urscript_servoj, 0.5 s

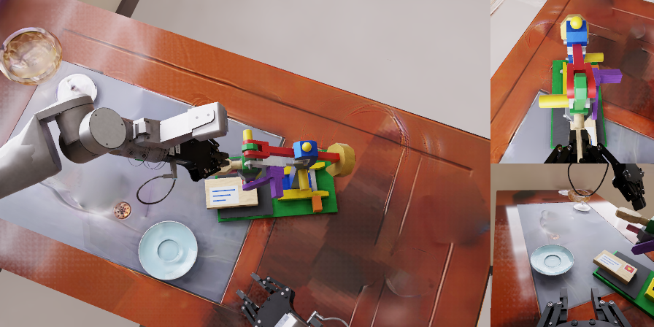R joints 25 69 -90 -123 23 -11 -8, 233 -16 129, 37 86 -34, 93 -36 11, 30. L joints -44 62 58 -115 -48 42 -25, 417 105 188, 30 -63 -72, -90 -43 -1, 5. Camera 149 -37 1093, 29 11 -95, 35 -94 0
servoj([0.4439, 1.1974, -1.5679, -2.1427, 0.3951, -0.1953, -0.1434]) # right
rq_move(147) # right
servoj([-0.7681, 1.0804, 1.0115, -1.9989, -0.8419, 0.7324, -0.4446]) # left
rq_move(235) # left

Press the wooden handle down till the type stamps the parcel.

rq_move(148) # right
servoj([-0.6862, 1.0790, 1.0710, -1.9297, -0.7726, 0.5987, -0.4322]) # left
rq_move(240) # left
